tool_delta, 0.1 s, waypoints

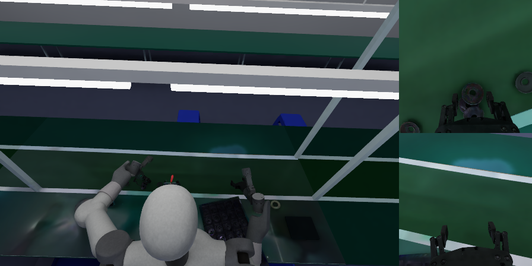R 282 1034 589, -19 56 81, 97 -5 25, 70. L -356 1211 684, 7 96 26, 93 2 -36, 50. Camera 1246, 2 71 70, 100 -3 0

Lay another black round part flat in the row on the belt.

L497501511500500500499
